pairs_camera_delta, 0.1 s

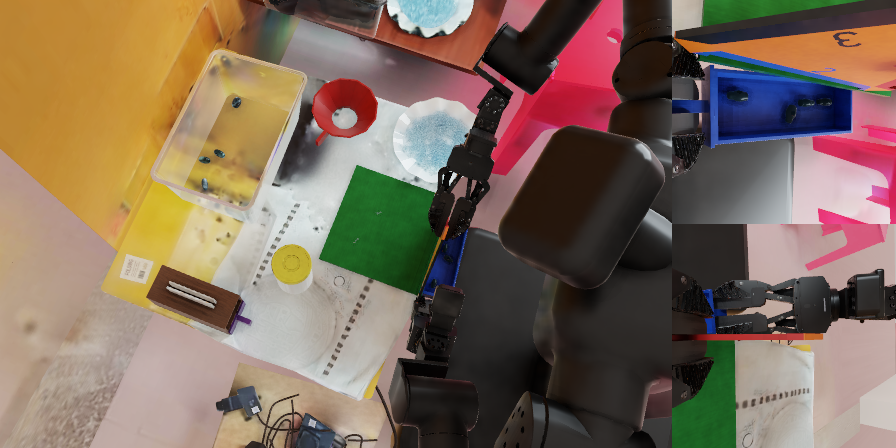R 204 13 1284, -32 92 23, -93 -35 12, 4. L 196 163 1360, 17 -33 93, 96 26 -8, 10. Camera 1317, 0 -31 -95

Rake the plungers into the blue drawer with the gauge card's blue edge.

R: position x=-1 y=+0 z=-2 rotation rx=-0.1 ry=-0.1 rz=+0.1 grip=-4 | L: position x=+0 y=+0 z=+0 grip=-10
